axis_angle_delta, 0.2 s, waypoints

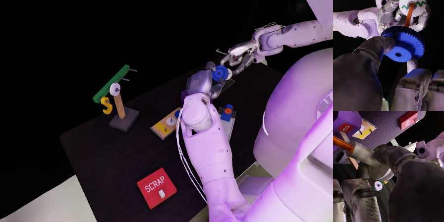R 410 -97 194, -17 62 -77, -97 -24 1, 14, tips -52 -84 193, -47 -103 193, -28 -77 100, -9 -79 93, 10 -87 83. L 383 21 259, 16 -91 -39, 90 -3 43, 30, tips -49 77 196, -49 117 198, -23 75 103, -3 77 97, 16 85 87. Camera 59 525 703, 52 -42 -75, -63 -78 -1

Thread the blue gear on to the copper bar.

right position: 0.0 0.0 0.0; rotation: 0.51 -0.77 -0.38 0.1; gripper: 0.0; thumb: 0.0 0.0 0.0; little: 0.0 0.0 0.0
left position: 0.2 -0.3 -0.2; rotation: -0.43 -0.53 0.73 0.1; gripper: 0.0; thumb: 0.0 0.0 0.0; index: 0.0 0.0 0.0
